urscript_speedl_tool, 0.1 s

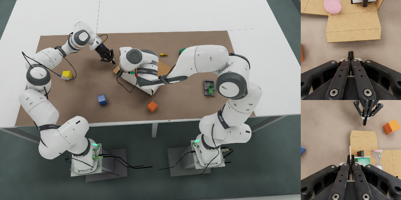R -172 914 647, -33 85 40, 56 -16 81, 4. L -271 1083 828, 59 71 -39, -55 0 -84, 1. Camera 1111, 1 90 43, 100 -1 0

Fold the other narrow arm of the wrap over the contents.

speedl(in_tool([0.000, 0.000, 0.000, 0.00, 0.00, 0.00]), a=5) # right
rq_move(255) # right
speedl(in_tool([0.000, 0.000, 0.000, 0.00, 0.00, 0.00]), a=5) # left
rq_move(255) # left
